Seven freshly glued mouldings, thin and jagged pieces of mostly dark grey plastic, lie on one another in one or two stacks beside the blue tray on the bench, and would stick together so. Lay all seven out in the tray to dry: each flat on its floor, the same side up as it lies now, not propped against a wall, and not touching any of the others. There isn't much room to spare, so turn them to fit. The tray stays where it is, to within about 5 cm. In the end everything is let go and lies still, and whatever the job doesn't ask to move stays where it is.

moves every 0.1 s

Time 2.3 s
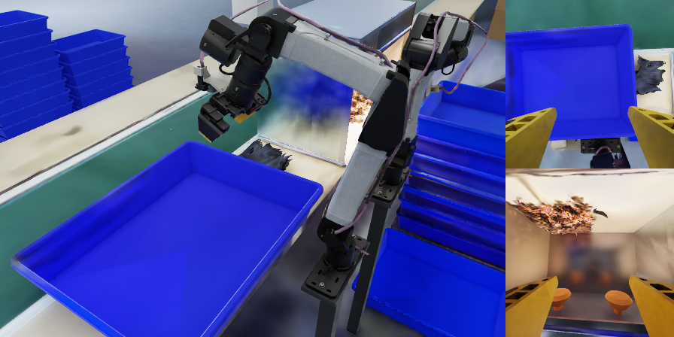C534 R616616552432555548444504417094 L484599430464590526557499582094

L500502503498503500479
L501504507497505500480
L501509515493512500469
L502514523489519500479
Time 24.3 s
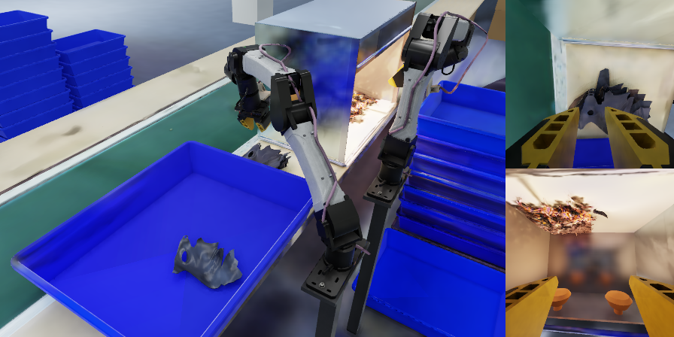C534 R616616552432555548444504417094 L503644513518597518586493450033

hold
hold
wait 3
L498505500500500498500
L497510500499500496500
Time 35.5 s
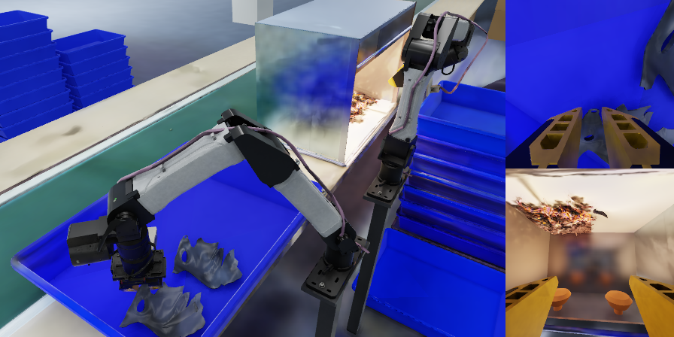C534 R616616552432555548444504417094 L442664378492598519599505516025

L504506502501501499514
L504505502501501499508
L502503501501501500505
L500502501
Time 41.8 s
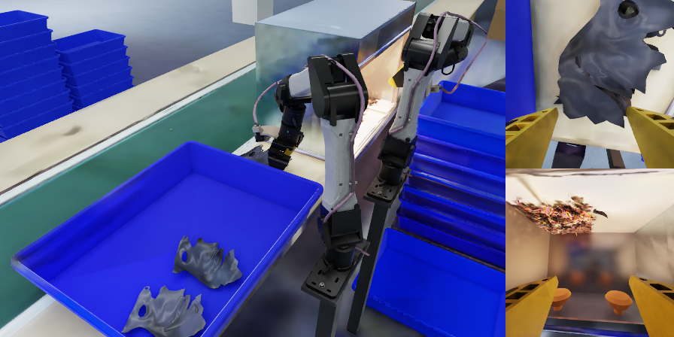C534 R616616552432555548444504417094 L520658485484599506536500593090

L500504500
L501504498
L501503498
L501503498
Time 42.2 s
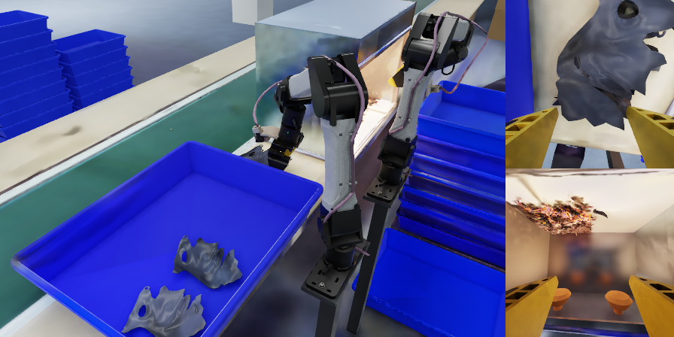C534 R616616552432555548444504417094 L520659485484599507536499593090

L501501498
hold
L500498501
L500497501
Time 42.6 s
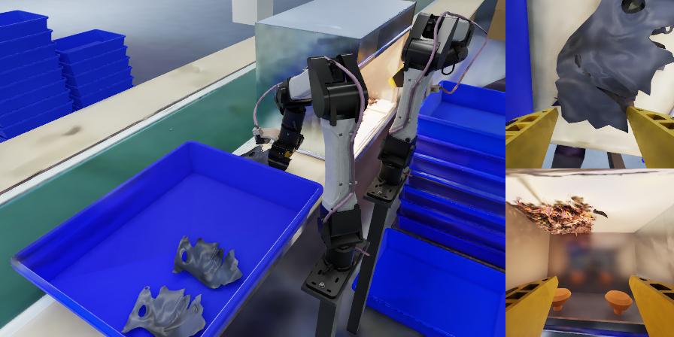C534 R616616552432555548444504417094 L521660485484599507536500593090

L500497501
L500497500
L500497500
L500498500
hold
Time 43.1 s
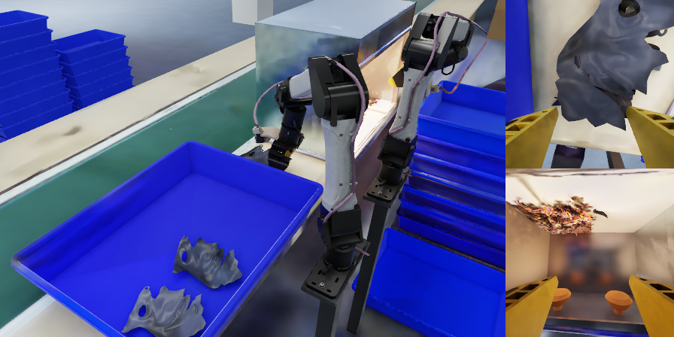C534 R616616552432555548444504417094 L521659485484598508536499593090

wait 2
L501502500
L501504500
L501503500
L500503500
L500502501
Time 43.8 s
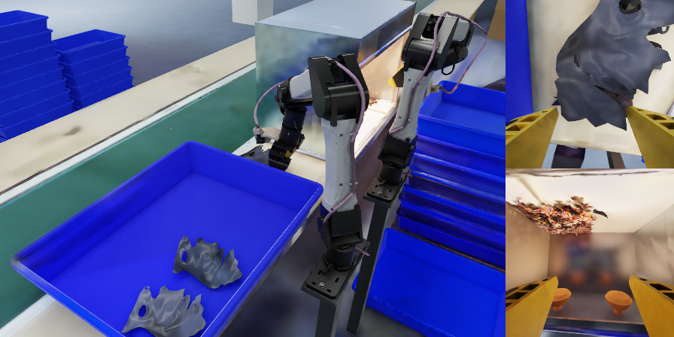C534 R616616552432555548444504417094 L521660485484598508537499593090

hold
L500502500500499500492
L500502500500499500492
L500502500500499500484
L500501500500499500484
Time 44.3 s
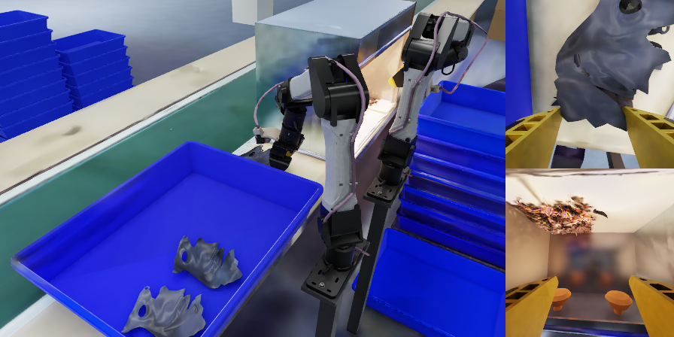C534 R616616552432555548444504417094 L521660485484598508536499593074

L500501500500500500484
L500501500500500500484
L500501500500500500484
L500501500500500500492
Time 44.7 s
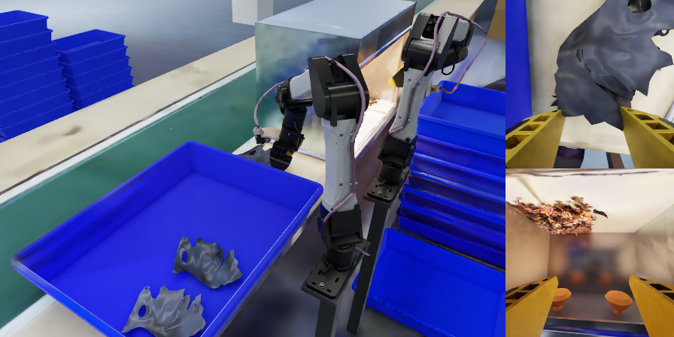C534 R616616552432555548444504417094 L521660485484598508536498593069

L500501500499500500492
L500497500499500500492
L500493500
L500483500
L500473501
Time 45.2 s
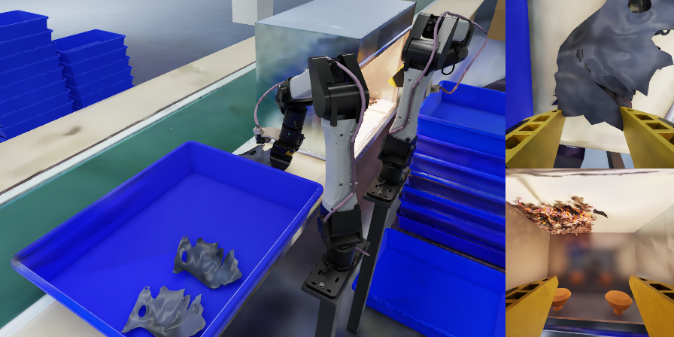C534 R616616552432555548444504417094 L521659485484598507536499593069

L499468502
L499468502
L500476500
L500483498
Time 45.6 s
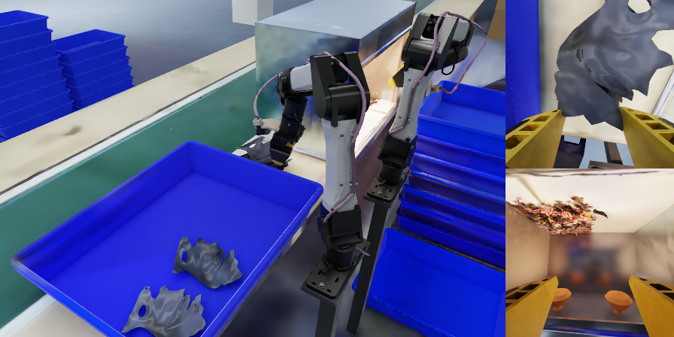C534 R616616552432555548444504417094 L521653486484598507536499593069

L500488499
L500489501
L499489502
L499489503
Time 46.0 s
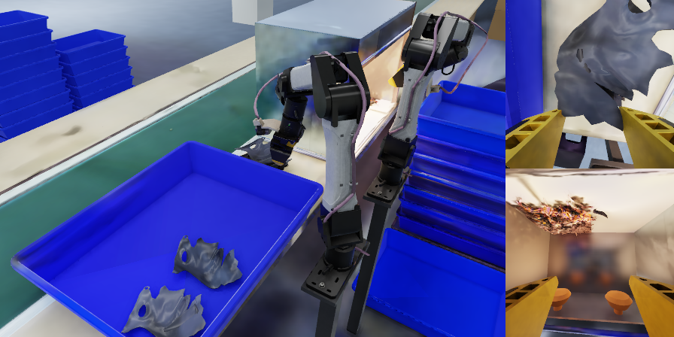C534 R616616552432555548444504417094 L521652485484599506536500593069

L499490503
L499493503
L499497501
hold
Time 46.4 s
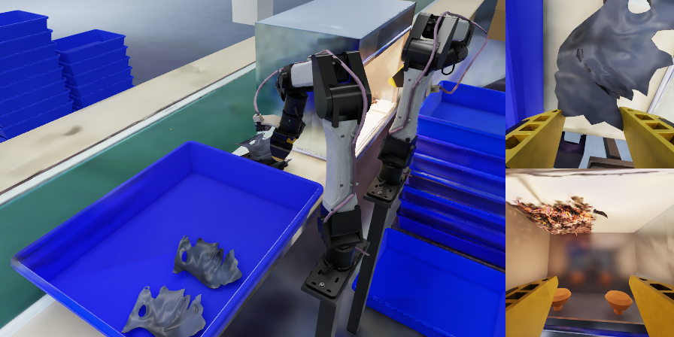C534 R616616552432555548444504417094 L521650486484598508536499593069

hold
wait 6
L500494500500501500490
L499488500501502500490
L492475499502507503490
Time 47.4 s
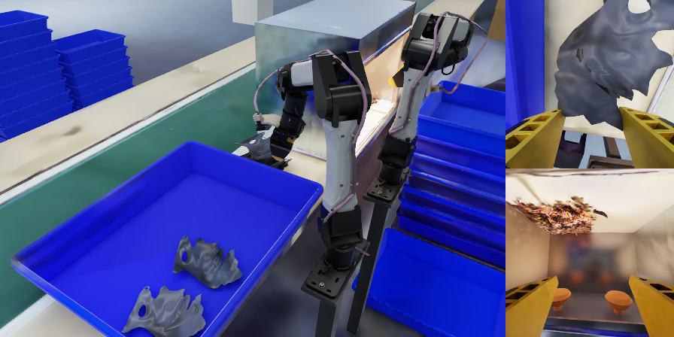C534 R616616552432555548444504417094 L521649486484598508537499593069

L486465497503512506490
L473463484504512508490
L461468470503509509490
L449481453501502507490
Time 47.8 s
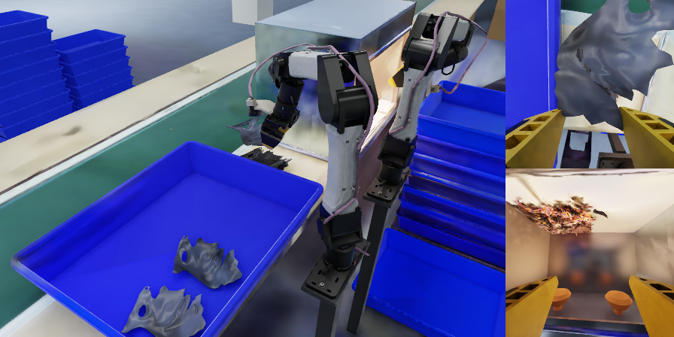C534 R616616552432555548444504417094 L512636481478596516543495590069

L444495442499498505490
L443508438498495502490
L444512440499494501490
L446516444500494500490
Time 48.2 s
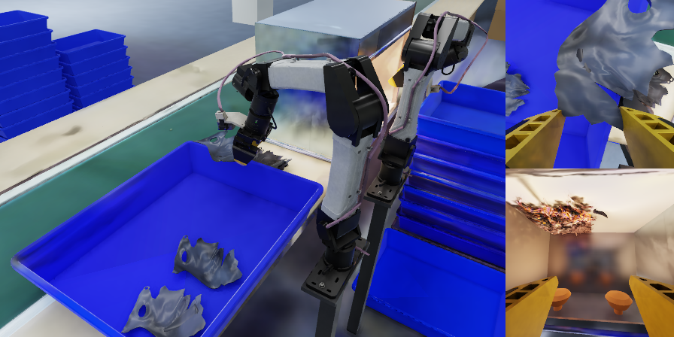C534 R616616552432555548444504417094 L492636458473596509530499595069

L448518448501494500490
L448522450502493499490
L448524451502493500490
L447529452501493500490
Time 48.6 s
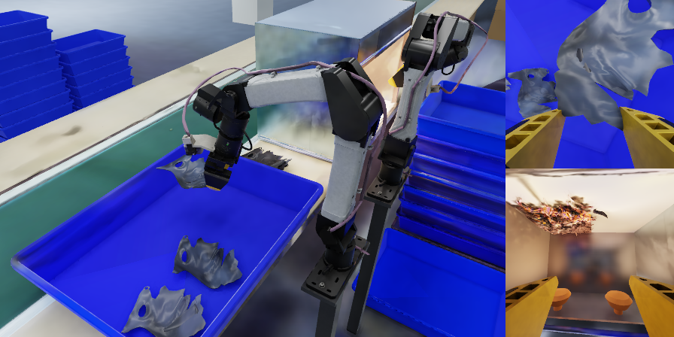C534 R616616552432555548444504417094 L474641437471596504514500599069

L446535452500493499490
L446540453500493499490
L445540452501493500490
L447539459501494502490
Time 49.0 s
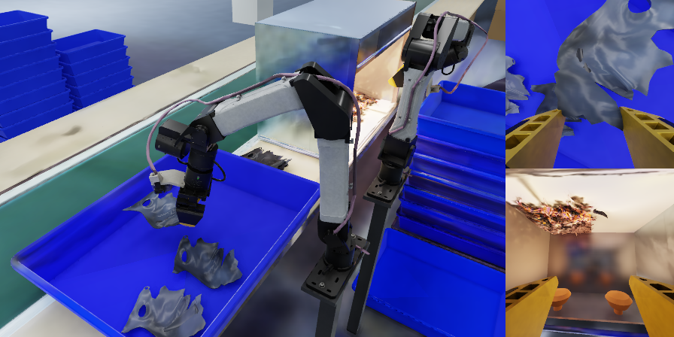C534 R616616552432555548444504417094 L459653418474597496499504600069

L448538465502495504490
L459535481502498505490
L469534492503500505490
L480527502503502504490
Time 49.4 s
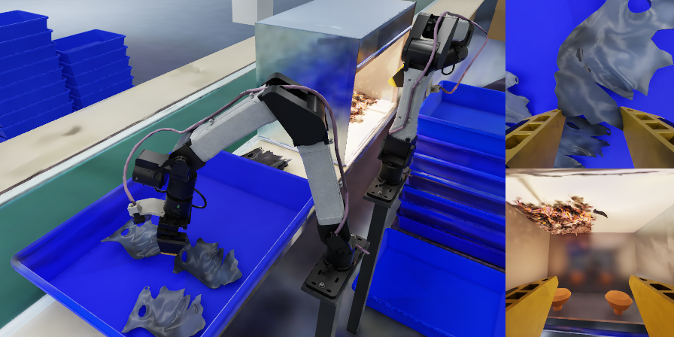C534 R616616552432555548444504417094 L449663409473596493492505600069

L487523505503503503490
L494518505503503502490
L498516505503503500490
L500514505503503499490
